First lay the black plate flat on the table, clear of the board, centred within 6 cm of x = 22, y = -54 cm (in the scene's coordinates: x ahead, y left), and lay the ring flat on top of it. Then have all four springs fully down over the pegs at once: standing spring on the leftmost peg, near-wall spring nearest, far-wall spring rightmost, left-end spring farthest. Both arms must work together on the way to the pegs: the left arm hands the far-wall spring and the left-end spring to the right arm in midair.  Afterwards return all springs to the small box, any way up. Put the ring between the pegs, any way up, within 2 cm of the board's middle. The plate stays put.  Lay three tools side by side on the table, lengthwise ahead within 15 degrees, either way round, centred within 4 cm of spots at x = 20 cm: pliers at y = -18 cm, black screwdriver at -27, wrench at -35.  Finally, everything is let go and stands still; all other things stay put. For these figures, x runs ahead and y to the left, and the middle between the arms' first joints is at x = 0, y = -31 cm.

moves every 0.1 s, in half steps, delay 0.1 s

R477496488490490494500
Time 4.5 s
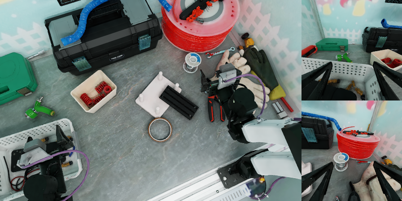C571 R560659336479514597596484523093 L414659276462511592592492539093

R456490476479478487500
R443484466470472483495
R435478465468468483495
R437500464460468477494
R440526456451468471500
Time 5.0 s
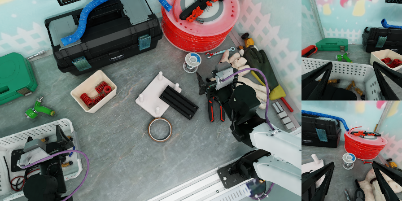C571 R551654331468525591591483537088 L414659276462511592592492539093

R444534451447468470500
R445522449451468471500
R448518448453470472495
R448520447453470472495
R448518447454470475494
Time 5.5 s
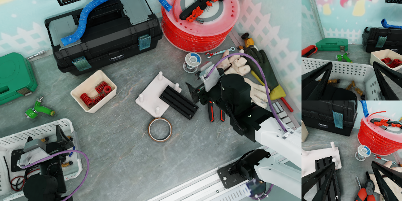C571 R540658324459554573580483558083 L414659276462511592592492539093

R451516445452470474500
R453512446454468475500
R454502444456468476500
R455502445458468476495
R456504443457468478495
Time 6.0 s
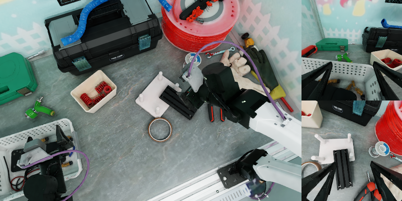C571 R531659316458577548566490574079 L414659276462511592592492539093

R469520455469476485500
R483532467481484492500
R493536475492490499500
R495534485497494501500
R494532489497494501500
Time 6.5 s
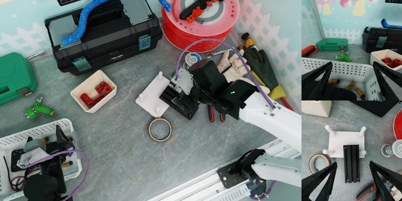C571 R528665311460585534559496580076 L414659276462511592592492539093

R488522497499494502500
R487514501499494502500
R494504504502498501500
R501494507503502499500
R501492507
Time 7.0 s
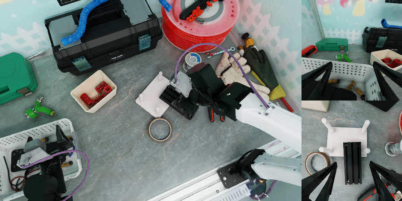C571 R527668311460585534559496580076 L414659276462511592592492539093

R501492507
R500492504
R498492504
R498492504
R500492504
R498492504
R498492504
R498492504
R498492504
R498492504
R498492504
R498492504
R504522500497498492500
R512552498491494485500
R513564495487494484500
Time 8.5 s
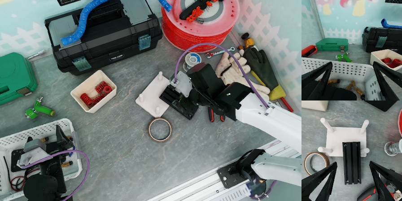C571 R528669311462586533559495580076 L414659276462511592592492539093

R517582490480494479500
R517586485479494478500
R516572487482496482500
R515556489486498486500
R512530492492498493500
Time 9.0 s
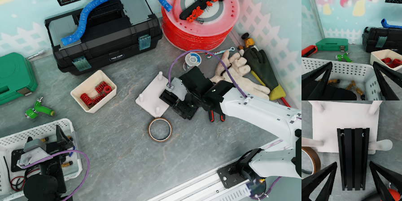C571 R530683309472594522557498582076 L414659276462511592592492539093

R509520495495498496500
R509520493495498496500
R509522493494498493500
R509522493494498493500
R509524493494498493500
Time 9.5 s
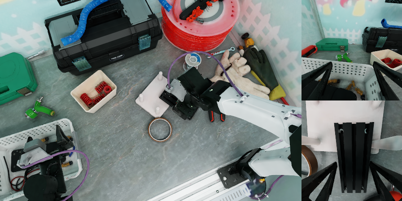C571 R530684309473594521557498582076 L414659276462511592592492539093

R506514496497500497500
R503504499
R503500499500500500460
R503502499500500500460
R501502498500500500460
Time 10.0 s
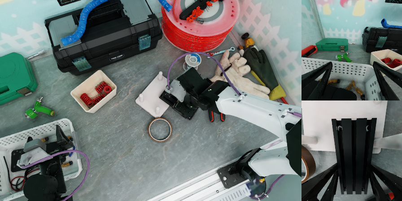C571 R530685309474595520557498582060 L414659276462511592592492539093

R501502498497500501460
R501502498497500501460
R503502499497500501460
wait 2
R501486498
R501472498499500502490
R513434490
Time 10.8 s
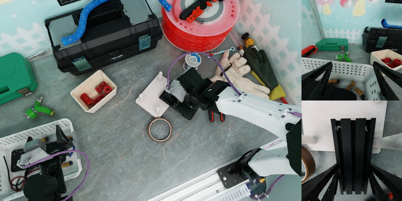C571 R531685309475595520557498582060 L414659276462511592592492539093

R523396486501498503490
R532356481504498506490
R535332478505498509490
R528384479
R522446479496498500490
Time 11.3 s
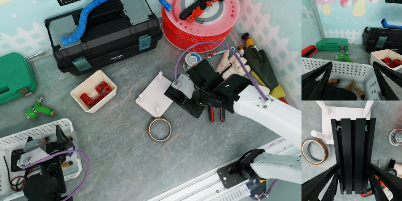C571 R535663307472593523558496582060 L414659276462511592592492539093

R514496482491498496490
R507508488491498496490
R502502496
hold
R498496499
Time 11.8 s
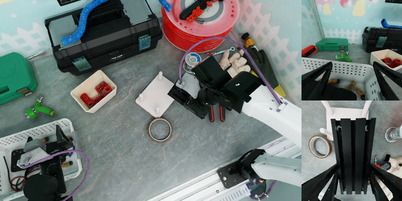C571 R537663304475595520557498582060 L414659276462511592592492539093

R497496501
R497496501
R497496501
R497496501
R497496501
R497496501
R497496501
R497496501
R497496501
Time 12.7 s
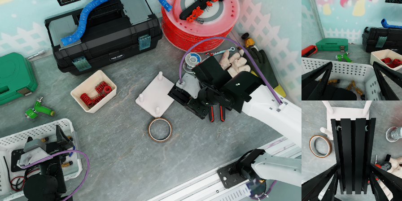C571 R537663304474595519557499582060 L414659276462511592592492539093

R497496501
R497496503
R511506479498508495490
R524516452494516489490
R536526428489522485490
R538528427489522485490
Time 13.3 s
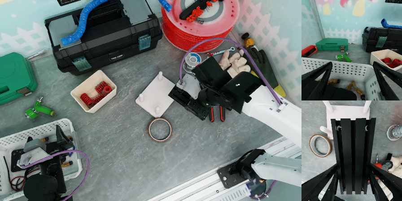C571 R538665300477596518559499581060 L414659276462511592592492539093

R545534426490528483490
R548540429490534481490
R546544430490534481490
R533562451493526484490
R521572476499520491490
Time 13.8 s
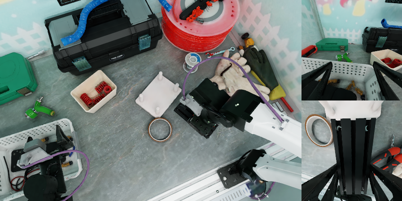C571 R543671287486598512568501573060 L414659276462511592592492539093

R513564495502514494490
R505562504505510498490
R499554508507508499490
R499554508507506499490
R503550503505506498490
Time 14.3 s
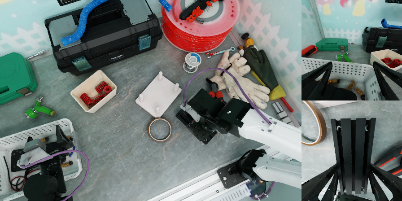C571 R545682286489599511571501570060 L414659276462511592592492539093

R503542503507504499490
R503536503507504499490
R504530502505504498490
R504528502506504496490
R506528500504504495490
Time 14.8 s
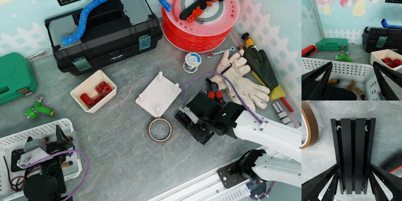C571 R544686286487599512572501570060 L414659276462511592592492539093

R506520496503502497490
R503510493500502500490
R505506493500502500516
R505506493501502498516
R504506495501502498516
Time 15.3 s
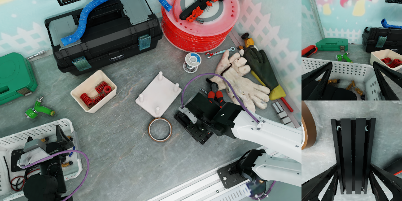C571 R544687287487598512572501570073 L414659276462511592592492539093

R505506493
R507506494
R505506493
R505506493
R505506493
R507506494
R507506494
R507506494
R507506494
R507506494
R507506494
R507506494
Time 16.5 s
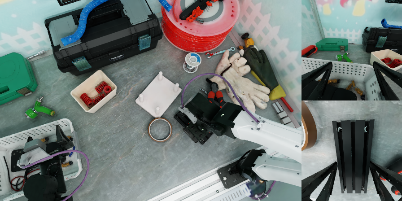C571 R544688286487598512572501570075 L414659276462511592592492539093

R506504496
R505502498
R505502498
R505502498
R505502498
R505502498
R505502498
R503502497
R503502497
R503502497
R503502497
R503482497 L516492513491514505495
R505462498 L531484524482528508495
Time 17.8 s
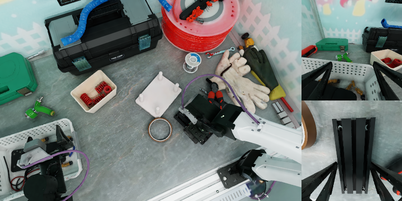C571 R544688286487598512572501569075 L415660276462512592592493539092

R496434498502502501496 L542478530476536512492
R482406508507504505500 L544470535476540512495
R471394514510506508500 L543488528472536510500
R450410516511514511480 L545510523468536509495
R436434515510520513480 L544512518468534509495
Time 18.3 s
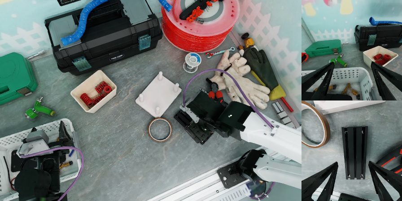C571 R542675286485598516573501568065 L421655281479521595598501521083

R420450517511526515487 L548502520473534508500
R431462521509524515500 L540492518480528507500
R424456527512528518480 L540492518480528507495
R414446532516532524480 L543498517478530506495
R398436534519534527487 L544500520475534507500
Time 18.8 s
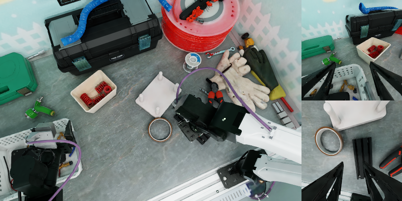C571 R531670285483596521581502559033 L426657284492536593600507506076

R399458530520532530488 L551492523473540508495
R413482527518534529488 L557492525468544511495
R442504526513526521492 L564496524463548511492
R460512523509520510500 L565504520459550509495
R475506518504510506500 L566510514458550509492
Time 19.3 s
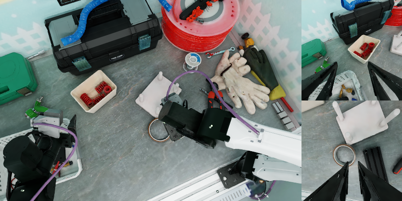C571 R519667287475592531588508547022 L433653291508549587598512484067

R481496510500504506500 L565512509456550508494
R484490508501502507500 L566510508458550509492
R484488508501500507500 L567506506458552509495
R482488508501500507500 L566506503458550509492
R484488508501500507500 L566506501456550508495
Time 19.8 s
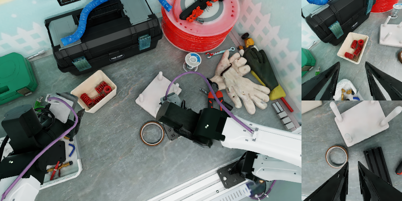C571 R519668287477592531589507546022 L442652297524568569589513456056

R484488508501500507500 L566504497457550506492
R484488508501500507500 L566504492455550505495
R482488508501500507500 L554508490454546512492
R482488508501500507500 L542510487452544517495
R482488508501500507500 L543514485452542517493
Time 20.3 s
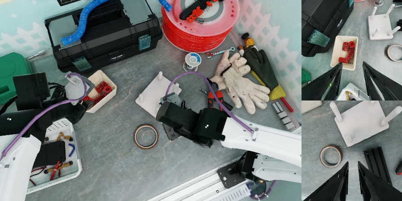C571 R519668287477592531589507546022 L451651303533583546574508433044

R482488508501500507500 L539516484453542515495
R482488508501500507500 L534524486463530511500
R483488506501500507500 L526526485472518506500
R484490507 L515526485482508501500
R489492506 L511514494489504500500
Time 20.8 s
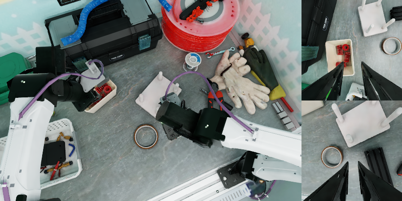C571 R518668287475592531588509546022 L457654307533591526562500422040

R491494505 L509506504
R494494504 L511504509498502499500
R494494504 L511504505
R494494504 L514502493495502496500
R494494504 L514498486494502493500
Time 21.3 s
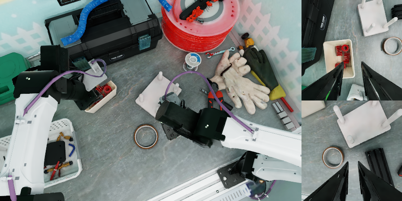C571 R517668287474592531588510546022 L457655308532591526562500421040

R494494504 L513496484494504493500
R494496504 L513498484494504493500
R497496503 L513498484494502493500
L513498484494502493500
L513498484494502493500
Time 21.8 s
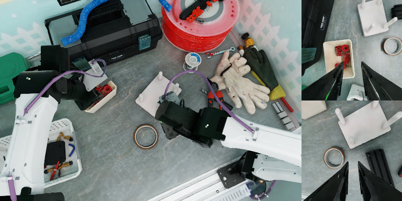C571 R517667288473591531588510546022 L457655308533591526562500421040

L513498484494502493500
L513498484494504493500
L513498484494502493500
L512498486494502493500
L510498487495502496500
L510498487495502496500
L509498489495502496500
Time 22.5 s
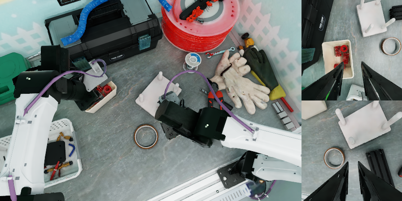C571 R516667288473591531588510546022 L458655308534591525561499421040

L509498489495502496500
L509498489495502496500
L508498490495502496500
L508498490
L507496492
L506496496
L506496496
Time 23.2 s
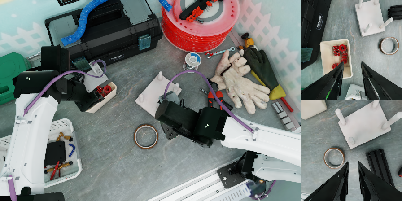C571 R516667288473591531588510546022 L458656306535591523561497421040

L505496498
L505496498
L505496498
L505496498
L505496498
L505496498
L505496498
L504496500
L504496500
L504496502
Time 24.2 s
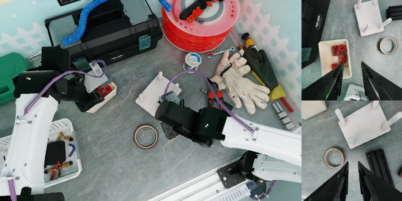C571 R517667288473591531588510546022 L459656306535591522561496421040

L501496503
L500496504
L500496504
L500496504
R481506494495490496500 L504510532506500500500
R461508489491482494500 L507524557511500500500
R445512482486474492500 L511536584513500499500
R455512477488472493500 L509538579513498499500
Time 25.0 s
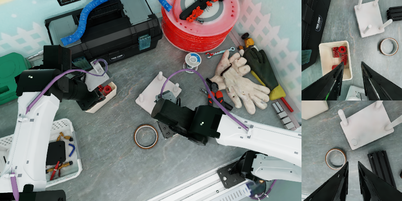C571 R512668288473592528587511548022 L460658310536590524560497420040

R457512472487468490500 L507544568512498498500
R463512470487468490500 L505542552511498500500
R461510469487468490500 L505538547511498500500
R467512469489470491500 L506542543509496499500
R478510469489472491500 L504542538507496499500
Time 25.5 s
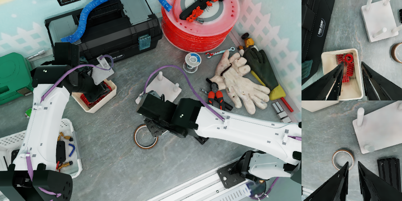C571 R503669287474595517581512557022 L461666318536589527559500420040

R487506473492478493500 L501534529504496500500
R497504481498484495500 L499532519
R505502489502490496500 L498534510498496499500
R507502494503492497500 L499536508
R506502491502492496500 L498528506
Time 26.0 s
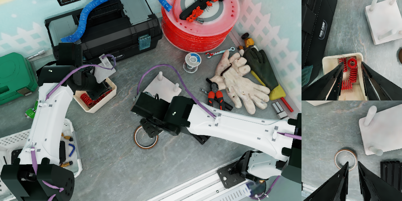C571 R501670286475596514578512561022 L462668321536588529560502420040

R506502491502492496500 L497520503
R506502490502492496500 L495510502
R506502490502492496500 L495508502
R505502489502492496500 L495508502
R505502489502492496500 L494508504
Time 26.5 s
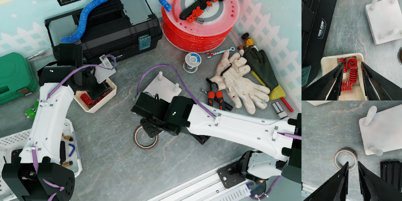C571 R501670286475596514578512561022 L462669321536589529560502420040

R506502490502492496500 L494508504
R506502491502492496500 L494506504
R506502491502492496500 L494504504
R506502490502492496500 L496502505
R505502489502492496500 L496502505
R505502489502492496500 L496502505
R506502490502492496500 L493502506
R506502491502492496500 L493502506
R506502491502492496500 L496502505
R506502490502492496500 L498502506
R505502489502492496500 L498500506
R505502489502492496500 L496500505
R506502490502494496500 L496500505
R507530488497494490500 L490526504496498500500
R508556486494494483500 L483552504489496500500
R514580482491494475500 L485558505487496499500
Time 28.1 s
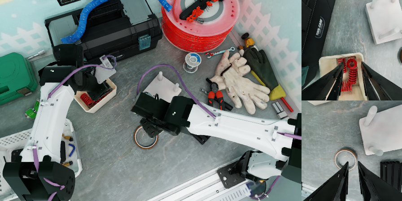C571 R502671286476596514578511561022 L462672321536589527560500420040

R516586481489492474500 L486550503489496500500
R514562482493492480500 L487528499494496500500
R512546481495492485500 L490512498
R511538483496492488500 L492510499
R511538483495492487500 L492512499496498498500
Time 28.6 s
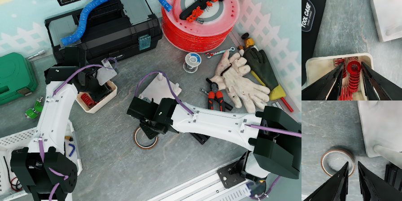C571 R504683285488599508579504561022 L461678321536590523561496421039

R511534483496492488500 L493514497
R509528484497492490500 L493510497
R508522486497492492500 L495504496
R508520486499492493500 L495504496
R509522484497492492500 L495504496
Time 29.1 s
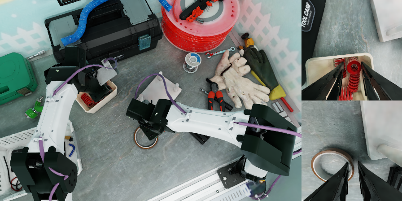C571 R505688285493600506579502561022 L461678321536590523561496421039

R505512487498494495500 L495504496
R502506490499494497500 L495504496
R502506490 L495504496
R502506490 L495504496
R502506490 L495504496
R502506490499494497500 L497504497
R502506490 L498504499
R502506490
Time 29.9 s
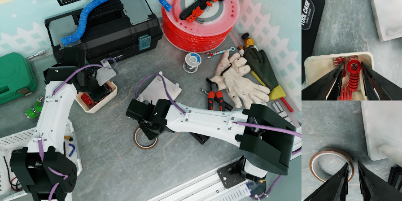C571 R505688285493600506579501561022 L460678321536590522561495421039

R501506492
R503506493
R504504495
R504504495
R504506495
